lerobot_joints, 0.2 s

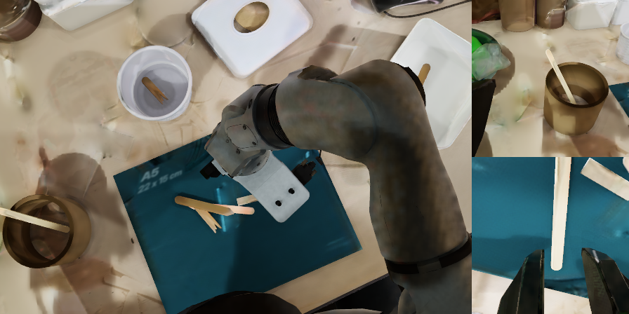R joints -121 -29 130 0 -13 -25 30, 232 -47 41, 0 -1 -100, -30 95 0, 21. L joints 11 18 79 -40 -23 50 -82, 156 293 182, 92 -31 -25, -31 -95 3, 82. Camera 139 -50 856, 13 2 -99, -41 -91 -7
{"right_j1.pos": -121.1, "right_j2.pos": -28.8, "right_j3.pos": 129.6, "right_j4.pos": -0.4, "right_j5.pos": -12.6, "right_j6.pos": -24.5, "right_j7.pos": 30.4, "right_grip.pos": 25, "left_j1.pos": 10.8, "left_j2.pos": 18.1, "left_j3.pos": 79.4, "left_j4.pos": -39.6, "left_j5.pos": -22.8, "left_j6.pos": 49.7, "left_j7.pos": -81.7, "left_grip.pos": 100}

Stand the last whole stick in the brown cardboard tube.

{"right_j1.pos": -118.4, "right_j2.pos": -28.0, "right_j3.pos": 129.9, "right_j4.pos": 1.2, "right_j5.pos": -13.5, "right_j6.pos": -23.3, "right_j7.pos": 29.5, "right_grip.pos": 34, "left_j1.pos": 10.8, "left_j2.pos": 18.1, "left_j3.pos": 79.4, "left_j4.pos": -39.6, "left_j5.pos": -22.8, "left_j6.pos": 49.7, "left_j7.pos": -81.7, "left_grip.pos": 100}
